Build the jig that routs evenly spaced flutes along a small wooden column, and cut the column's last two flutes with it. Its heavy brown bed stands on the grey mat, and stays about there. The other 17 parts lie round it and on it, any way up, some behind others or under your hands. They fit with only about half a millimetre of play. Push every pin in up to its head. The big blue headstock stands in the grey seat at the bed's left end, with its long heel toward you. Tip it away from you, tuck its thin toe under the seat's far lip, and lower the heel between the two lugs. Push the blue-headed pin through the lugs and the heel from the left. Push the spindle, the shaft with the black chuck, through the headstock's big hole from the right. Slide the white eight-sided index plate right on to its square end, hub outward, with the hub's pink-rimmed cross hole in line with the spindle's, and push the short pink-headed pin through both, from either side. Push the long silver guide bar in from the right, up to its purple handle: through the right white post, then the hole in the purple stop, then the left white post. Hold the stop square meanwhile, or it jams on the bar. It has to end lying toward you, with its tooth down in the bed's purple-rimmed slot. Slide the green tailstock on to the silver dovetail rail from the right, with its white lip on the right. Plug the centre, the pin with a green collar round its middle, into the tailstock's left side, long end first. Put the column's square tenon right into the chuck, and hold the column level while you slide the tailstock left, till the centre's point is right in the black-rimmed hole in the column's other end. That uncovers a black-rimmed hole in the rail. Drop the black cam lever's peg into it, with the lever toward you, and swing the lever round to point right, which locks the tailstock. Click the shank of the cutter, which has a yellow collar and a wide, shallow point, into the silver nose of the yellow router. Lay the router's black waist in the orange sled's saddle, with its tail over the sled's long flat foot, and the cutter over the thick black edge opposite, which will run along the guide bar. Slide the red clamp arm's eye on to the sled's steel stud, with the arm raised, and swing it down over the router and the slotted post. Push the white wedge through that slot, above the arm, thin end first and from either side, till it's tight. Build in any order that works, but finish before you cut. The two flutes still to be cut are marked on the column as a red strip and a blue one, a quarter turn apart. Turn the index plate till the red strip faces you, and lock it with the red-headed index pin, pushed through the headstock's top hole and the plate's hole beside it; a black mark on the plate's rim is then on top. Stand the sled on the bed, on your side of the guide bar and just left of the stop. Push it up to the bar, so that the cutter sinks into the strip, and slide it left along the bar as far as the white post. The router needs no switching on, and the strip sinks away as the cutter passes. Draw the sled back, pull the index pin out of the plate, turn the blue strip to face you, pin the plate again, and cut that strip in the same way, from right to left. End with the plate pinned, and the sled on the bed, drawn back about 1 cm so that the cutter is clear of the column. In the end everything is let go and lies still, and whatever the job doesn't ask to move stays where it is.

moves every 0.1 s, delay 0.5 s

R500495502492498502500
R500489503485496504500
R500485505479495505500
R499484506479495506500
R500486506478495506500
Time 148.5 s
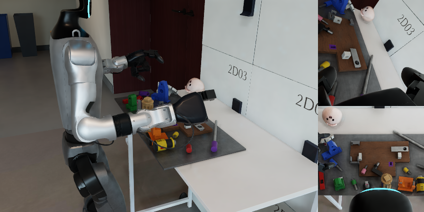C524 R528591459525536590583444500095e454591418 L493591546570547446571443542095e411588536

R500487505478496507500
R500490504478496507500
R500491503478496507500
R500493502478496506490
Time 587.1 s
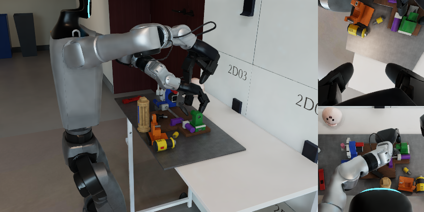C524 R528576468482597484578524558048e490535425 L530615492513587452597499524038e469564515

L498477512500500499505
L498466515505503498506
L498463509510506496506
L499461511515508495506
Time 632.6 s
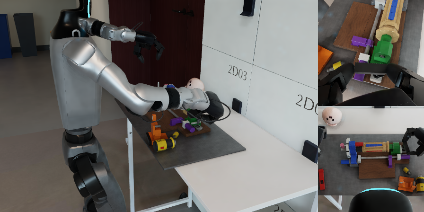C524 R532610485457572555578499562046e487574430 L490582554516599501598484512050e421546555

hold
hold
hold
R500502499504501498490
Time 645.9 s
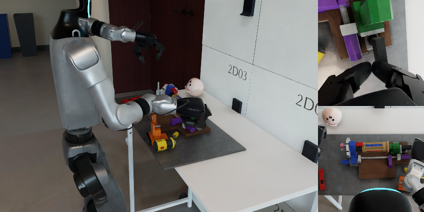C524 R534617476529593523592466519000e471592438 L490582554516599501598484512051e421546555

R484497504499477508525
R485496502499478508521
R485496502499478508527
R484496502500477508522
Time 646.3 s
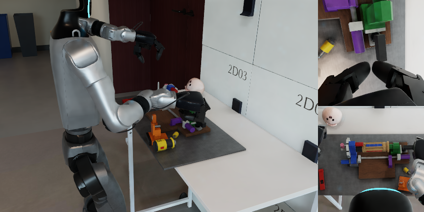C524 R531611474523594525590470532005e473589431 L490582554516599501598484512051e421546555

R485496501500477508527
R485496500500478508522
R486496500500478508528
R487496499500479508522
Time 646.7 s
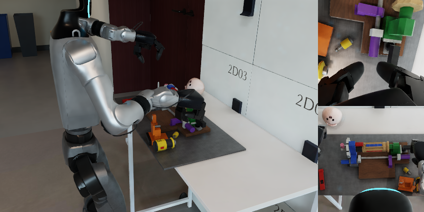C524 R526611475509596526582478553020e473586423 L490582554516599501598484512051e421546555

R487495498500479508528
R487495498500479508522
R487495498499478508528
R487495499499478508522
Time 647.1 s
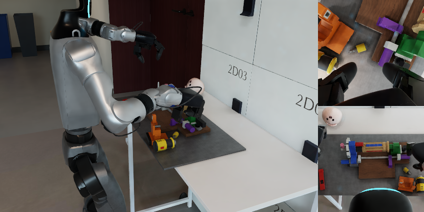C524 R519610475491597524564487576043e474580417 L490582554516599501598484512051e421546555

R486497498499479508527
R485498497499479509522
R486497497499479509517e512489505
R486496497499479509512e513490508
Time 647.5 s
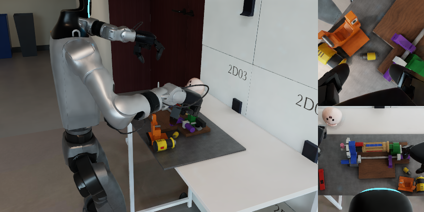C524 R515609475478596518545493589062e477576415 L490582554516599501598484512051e421546555

R491498497500487507509
R491499498500488507507
R492497499501489506506
R492495499501488506505
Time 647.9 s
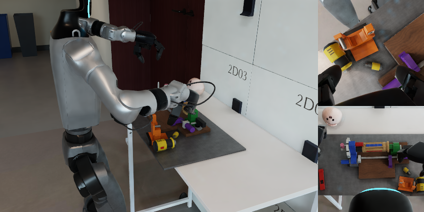C524 R510608475467594508520499598081e480573416 L490582554516599501598484512051e421546555

R492496499501488506505
R492496500501488506505
R492496500501488506505
R495496499501491505505
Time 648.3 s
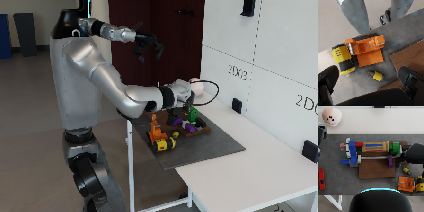C524 R505607474459591497498502600086e484571419 L490582554516599501598484512051e421546555

R498496500502496503505
R500497500502500502505
R501496501502501502505
R501496501502501502505
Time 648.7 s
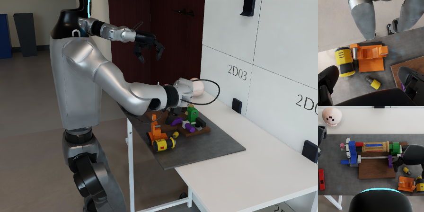C524 R502607474455589489483504598086e486571422 L490582554516599501598484512051e421546555

R501497501502501501505
R501497502502501501505
R501498502502501500505
R501498501501501500505
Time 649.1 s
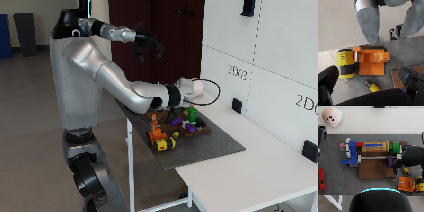C524 R501607473454588486478504597087e487571424 L490582554516599501598484512051e421546555

R501499500501501500505
R501500500500500500505
R500500500500500500505
R500500500500500500505
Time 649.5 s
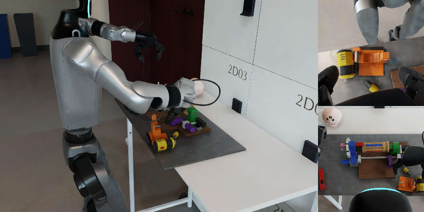C524 R501606473453587487478502598087e487570424 L490582554516599501598484512051e421546555

hold
hold
R496507499
R492514498
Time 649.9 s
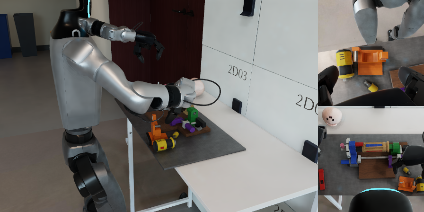C524 R501606474453587488479501598087e487571424 L490582554516599501598484512051e421546555

R490519497
R491518497
R493513499
R494511499
R495510499
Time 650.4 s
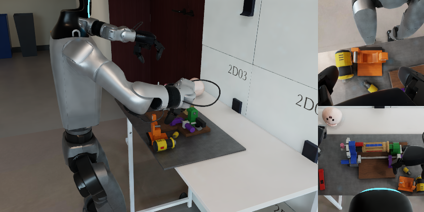C524 R500608473452587489479501598087e486571423 L490582554516599501598484512051e421546555

R495511499
R496508499
R496508498
R496508498
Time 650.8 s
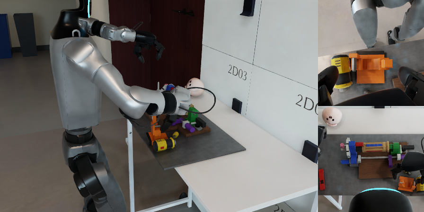C524 R497613473452587489479501598087e484574422 L490582554516599501598484512051e421546555

R495510498
R496508499
R497505499499499499487
R499503499499499500487
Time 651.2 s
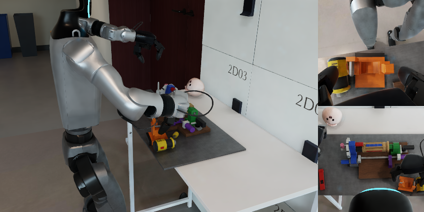C524 R496615472452587489479501598087e483575422 L490582554516599501598484512051e421546555

R499502499499499500491
R499502499499499500495
R498502499
R499502499
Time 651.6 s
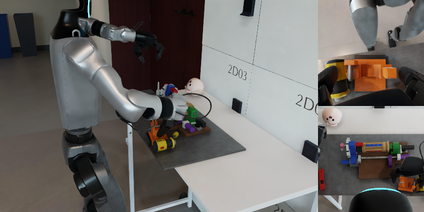C524 R495617472453587489479501598087e483575422 L490582554516599501598484512051e421546555

hold
R499501500500500500460
R499501500500500500460
R499500500500500500460
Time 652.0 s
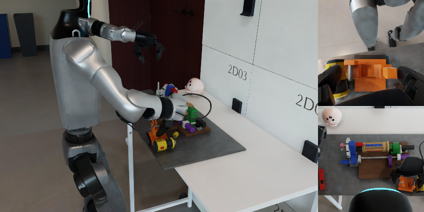C524 R495617472453587489479501598079e483576422 L490582554516599501598484512051e421546555

R500500500500500500460
R500500500500500500460
R500500500500500500460
hold
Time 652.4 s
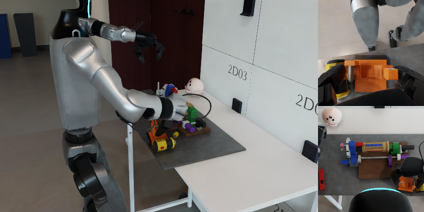C524 R495618472453588488478501598066e483576422 L490582554516599501598484512051e421546555

hold
hold
hold
R500489500
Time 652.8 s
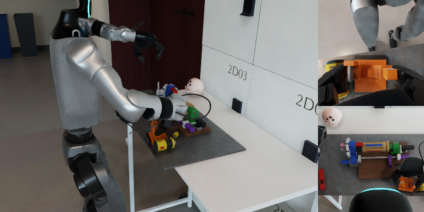C524 R495618472453588488478501598063e483575422 L490582554516599501598484512051e421546555

R500478500
R500472502501507501490
R500472505502514501490
R501475506503520500490
R502476507503522499490
R503479507503523499490
R503481507503524499490
R503486506502524499490
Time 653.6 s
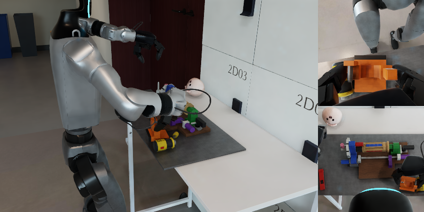C524 R494612471452587489484504599062e481573418 L490582554516599501598484512051e421546555

R503489505502524499490
R504492504502524498490
R504494503501524498490
R505495503501524498490
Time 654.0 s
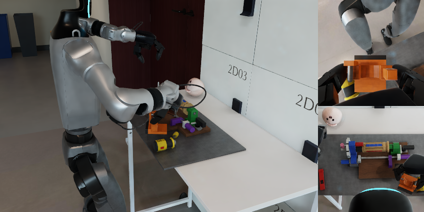C524 R494606472451587503511503599062e477571411 L490582554516599501598484512051e421546555

R505496503500524498490
R505498502500523497490e497504501
R504499501500524497490e498506503
R502505500499523498490
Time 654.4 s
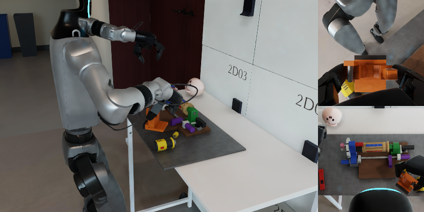C524 R494604473452587516534502594062e474570408 L490582554516599501598484512051e421546555

R502507501499524498490
R502512500499522498490
R502513499499520498490
R502512498499516498490
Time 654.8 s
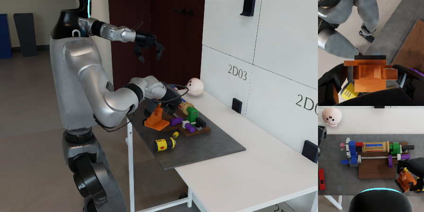C524 R495603475459586529559501581062e472572408 L490582554516599501598484512051e421546555

R502510498499513498490
R502509499499510498490
R502508500499509498490
R502509499499509498490
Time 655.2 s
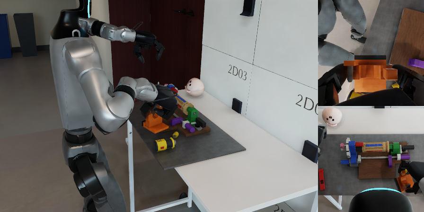C524 R496607475467586539578502562062e471577411 L490582554516599501598484512051e421546555

R502508499499509498490
R502506499500507497490
R501503499500504498490
hold
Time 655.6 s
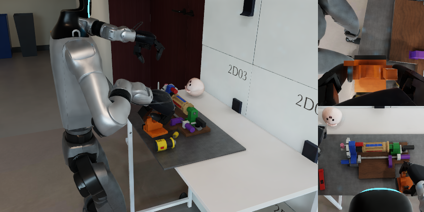C524 R496610475473587542586502550062e469582414 L490582554516599501598484512051e421546555

hold
hold
hold
hold
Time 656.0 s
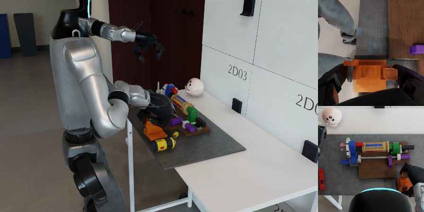C524 R496613475478587544591502542062e468585417 L490582554516599501598484512051e421546555

hold
hold
R500503500499500500490
R500506501499501500490
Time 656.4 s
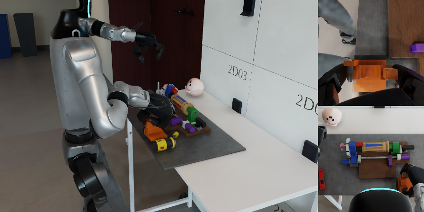C524 R496613475479587544591501541062e468585417 L490582554516599501598484512051e421546555

R500509500
R501509500499502499490
R501507499
R501506500
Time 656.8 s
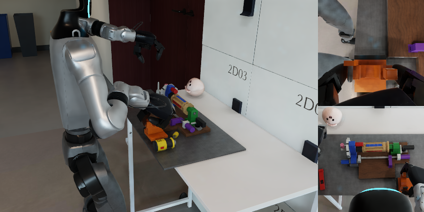C524 R496613475479587544591501541062e467585417 L490582554516599501598484512051e421546555

R501506500
R501504500
R501502500
hold
